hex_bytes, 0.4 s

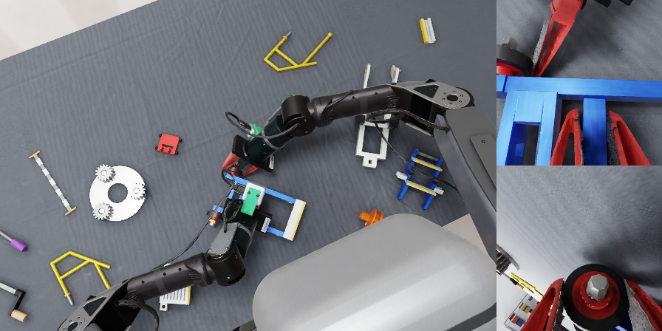R -33 894 203, -58 75 -31, 81 50 -32, 43. L 14 898 134, 26 71 65, 93 0 -36, 16. Camera 923, 0 97 23, 100 0 0

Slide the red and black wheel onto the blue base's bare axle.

8038027F88048088014C3800800800800800800FFF
